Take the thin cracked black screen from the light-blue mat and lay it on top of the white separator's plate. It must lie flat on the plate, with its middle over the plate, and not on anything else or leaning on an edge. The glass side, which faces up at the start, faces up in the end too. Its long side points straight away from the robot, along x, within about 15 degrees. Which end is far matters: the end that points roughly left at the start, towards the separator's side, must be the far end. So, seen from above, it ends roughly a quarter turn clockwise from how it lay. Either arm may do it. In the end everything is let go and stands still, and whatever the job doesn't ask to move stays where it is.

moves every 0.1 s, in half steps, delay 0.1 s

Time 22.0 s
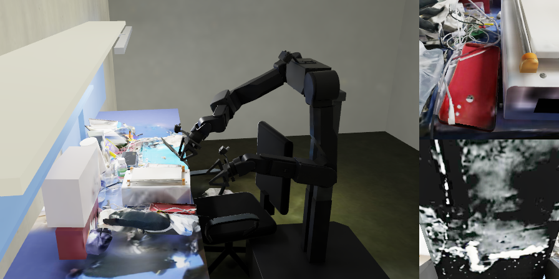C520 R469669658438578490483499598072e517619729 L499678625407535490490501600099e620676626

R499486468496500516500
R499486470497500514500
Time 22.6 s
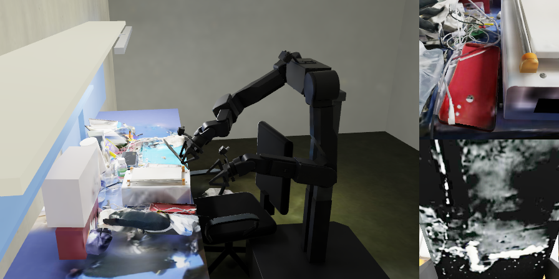C520 R470670655433573489483499598072e519623727 L499678625407535490490501600099e620676626

R493478487
R493478485
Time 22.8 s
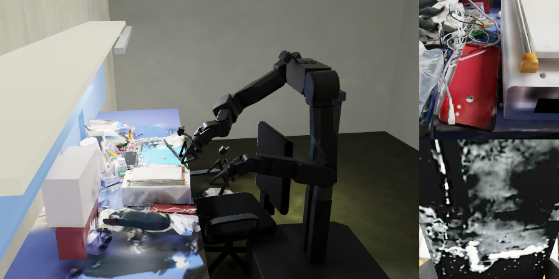C520 R469670655432573489483499599072e519623727 L499678625407535490490501600099e620676626

R495482487
R495486493
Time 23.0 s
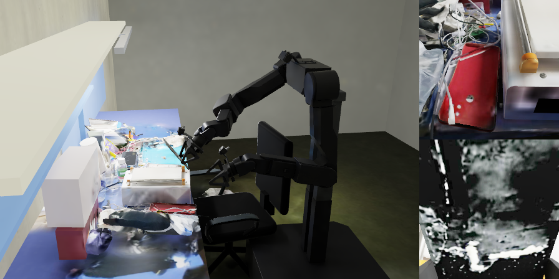C520 R470670654432573488483500598072e520623726 L499678625407535490490501600099e620676626

R492488499
R494492501
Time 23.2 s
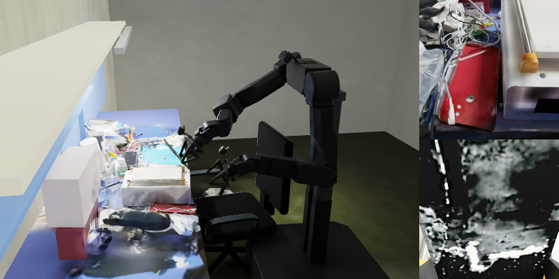C520 R470669653432572488482500598072e520623726 L499678625407535490490501600099e620676626

R498496500
hold
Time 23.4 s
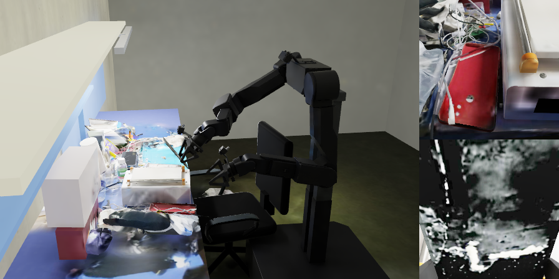C520 R469668653432572488483500598072e519622726 L499678625407535490490501600099e620676626

hold
R492512499500500500507
R486526499
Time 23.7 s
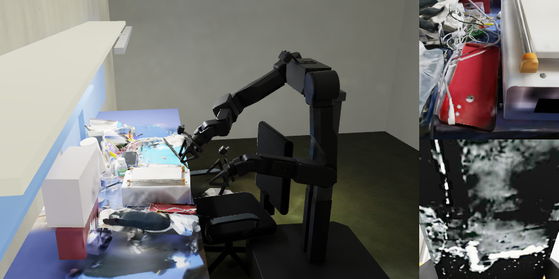C520 R469668653431572488482500598072e519622725 L499678625407535490490501600099e620676626

R484538500
R488546501
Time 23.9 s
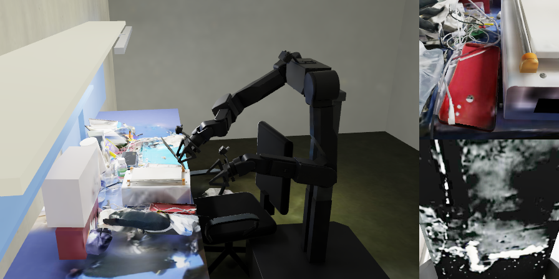C520 R466669653430570487482500598072e520623725 L499678625407535490490501600099e620676626

R488550501
R484546500
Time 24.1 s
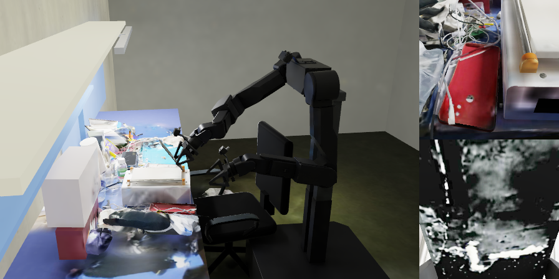C520 R464671652430570487482500598072e520624724 L499678625407535490490501600099e620676626

R494532501
R498534502501502494500
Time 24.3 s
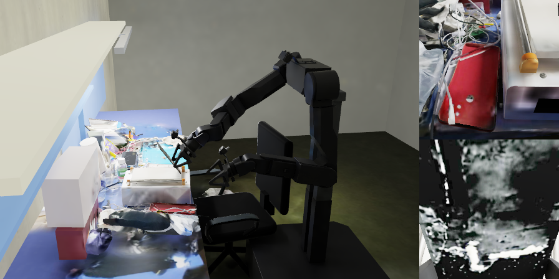C520 R461674652429570488482499598072e521625723 L499678625407535490490501600099e620676626

R500538500
R502544502501502494500
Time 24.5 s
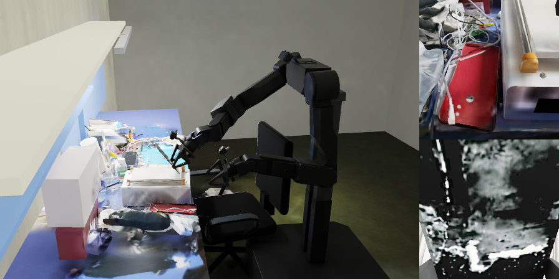C520 R460674651429569487482499598072e521625722 L499678625407535490490501600099e620676626

R508542505501502492500
R514546505501502490500
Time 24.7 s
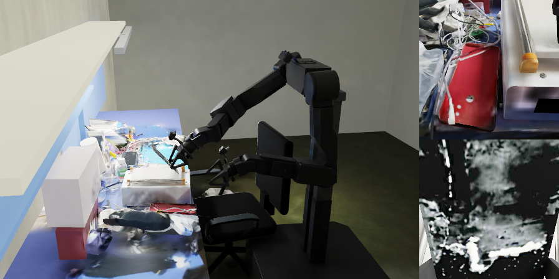C520 R458675651428568487482499598072e522625721 L499678625407535490490501600099e620676626

R514548505501502492500
R515550506501502492500
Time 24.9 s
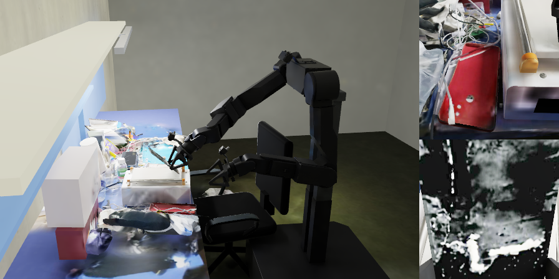C520 R457675651428568487482499598072e522625720 L499678625407535490490501600099e620676626

R515552506501502490500
R514550505501500490500
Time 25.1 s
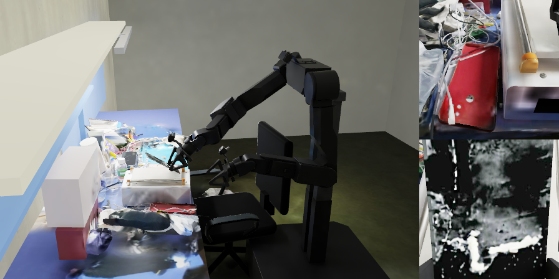C520 R457677651428568488482499598072e522626720 L499678625407535490490501600099e620676626

R515542506501500492500
R515534506501502492500
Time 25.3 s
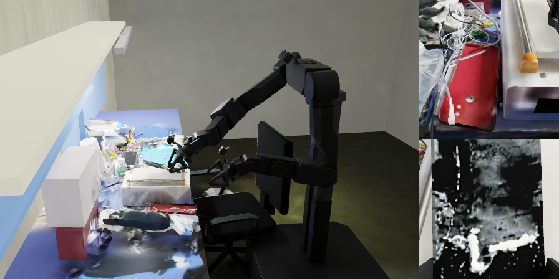C520 R457679651429569488482499598072e523626720 L499678625407535490490501600099e620676626

R516528504501502494500
R514524501501502494500
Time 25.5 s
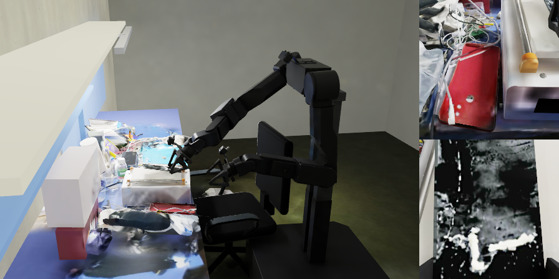C520 R457680651429569488482499598072e523627719 L499678625407535490490501600099e620676626

R514524501501500494500
R514524499
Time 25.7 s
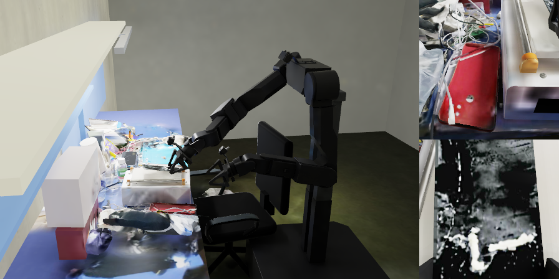C520 R457680652429570488483499598072e523627719 L499678625407535490490501600099e620676626

R512520501
R510514501
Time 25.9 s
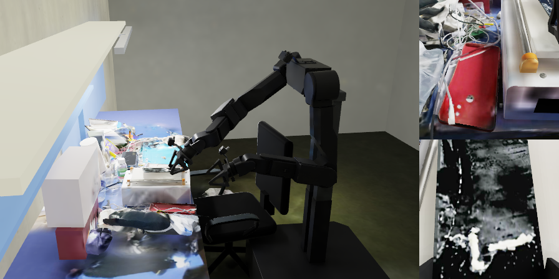C520 R458681652430570488483499599072e523627719 L499678625407535490490501600099e620676626

R506508501
R506508501
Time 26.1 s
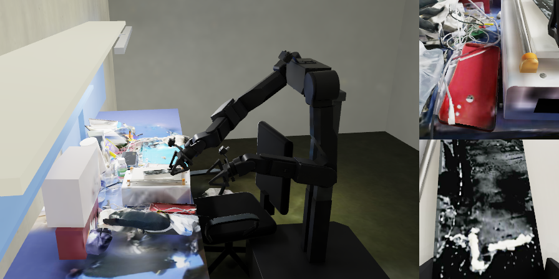C520 R458682652430570488483499599072e523627719 L499678625407535490490501600099e620676626

R504508500500500498515
R504506500498500498515
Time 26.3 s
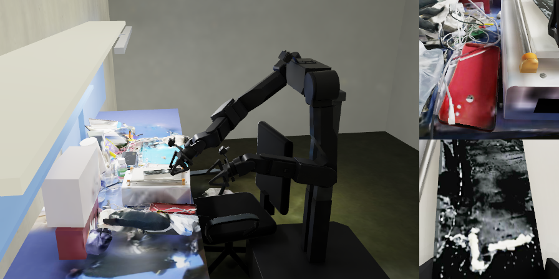C520 R458682652430571489483499599074e523627719 L499678625407535490490501600099e620676626

R502504500500500498510
R504504498
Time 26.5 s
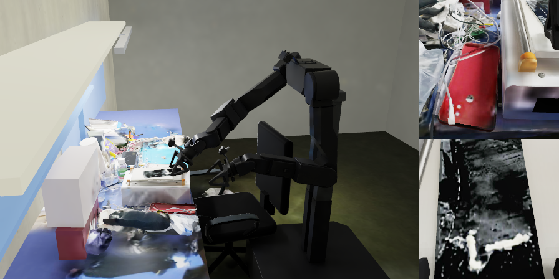C520 R459682652430571489483500599084e523628719 L499678625407535490490501600099e620676626

R502504500
R502504500
R504486500
R506470501
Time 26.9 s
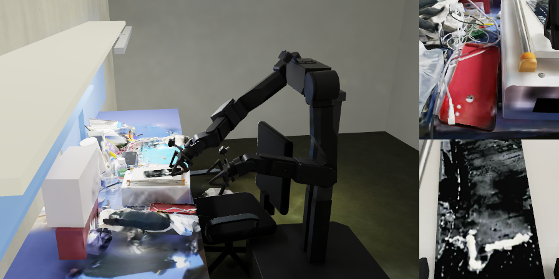C520 R459682652431571489484500599085e523627719 L499678625407535490490501600099e620676626

R516440502500498502514
R516410504497496506514
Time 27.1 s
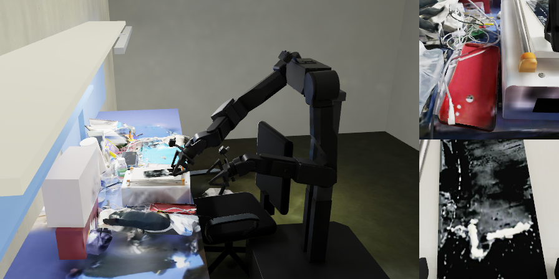C520 R462682652434574490485500599089e523627720 L499678625407535490490501600099e620676626

R515392508497496512508
R519386508499496514500
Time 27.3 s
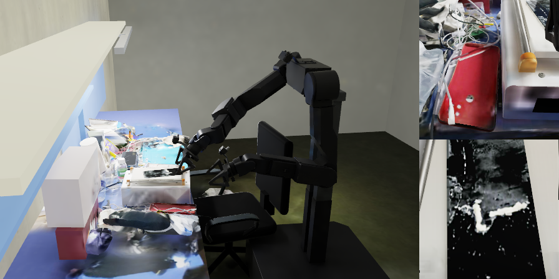C520 R466677653435575490485500599099e522625722 L499678625407535490490501600099e620676626

R514424497499492512500
R499454494497492510500
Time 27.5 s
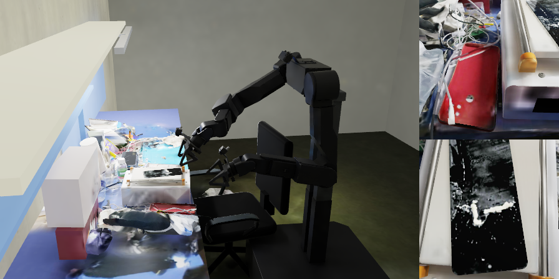C520 R469669653434575490485500599099e520622724 L499678625407535490490501600099e620676626

R485474507499500508500
R483478510501500508500
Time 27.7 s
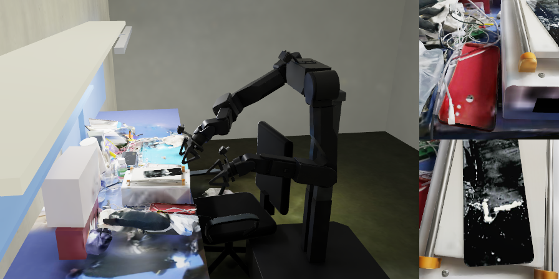C520 R470668652434574488483501599099e519621725 L499678625407535490490501600099e620676626

R483478510501500508500
R483478510501500508500
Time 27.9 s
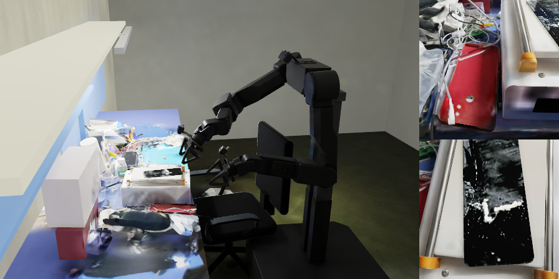C520 R470668652434574488483501599099e519621725 L499678625407535490490501600099e620676626

R485478508499500506500
R490484503
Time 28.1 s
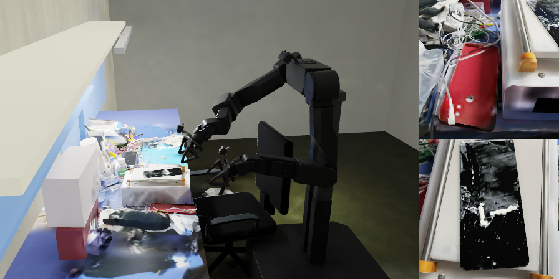C520 R469666653433573488483500599099e519621725 L499678625407535490490501600099e620676626

R496492500
R498496500
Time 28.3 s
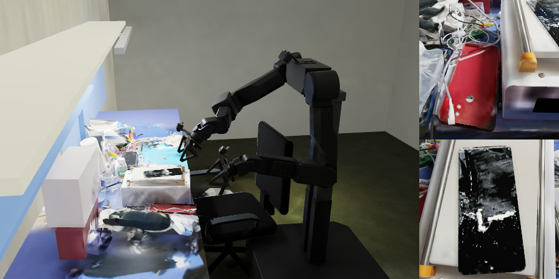C520 R468665653432572488483500599099e518620726 L499678625407535490490501600099e620676626

hold
hold
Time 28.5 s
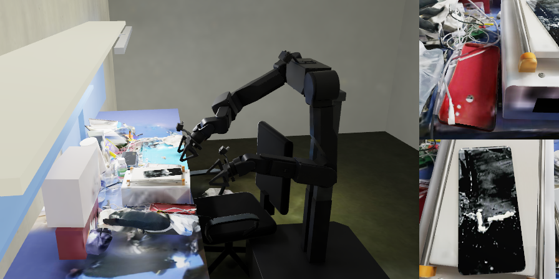C520 R468665653432572488483500599099e518620726 L499678625407535490490501600099e620676626

hold
hold
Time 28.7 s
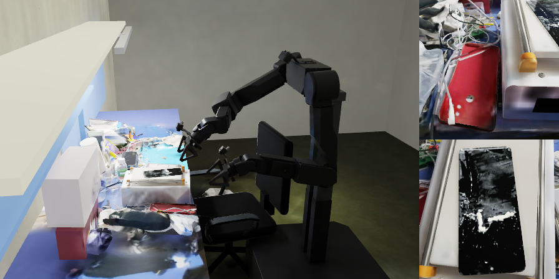C520 R468665653432572488483500599099e518620726 L499678625407535490490501600099e620676626

hold
hold
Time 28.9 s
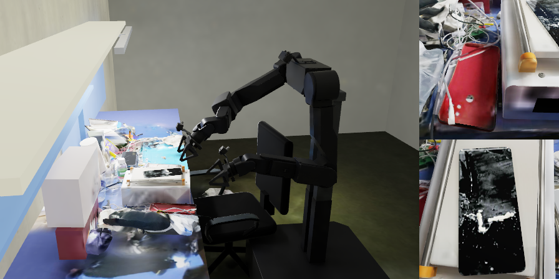C520 R468665653432572488483500599099e518620726 L499678625407535490490501600099e620676626

hold
hold
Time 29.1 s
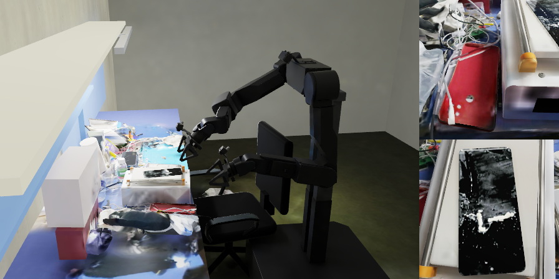C520 R468665653432572488483500599099e518620726 L499678625407535490490501600099e620676626

hold
hold
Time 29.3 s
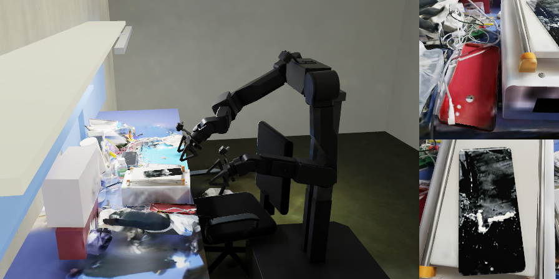C520 R468665653432572488483500599099e518620726 L499678625407535490490501600099e620676626

hold
hold
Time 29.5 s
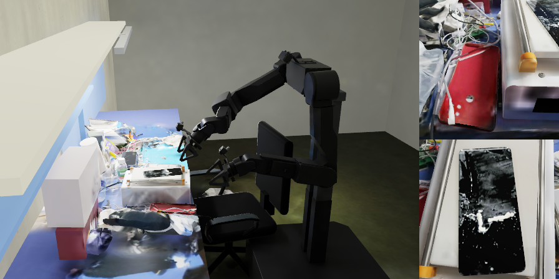C520 R468665653432572488483500599099e518620726 L499678625407535490490501600099e620676626

done
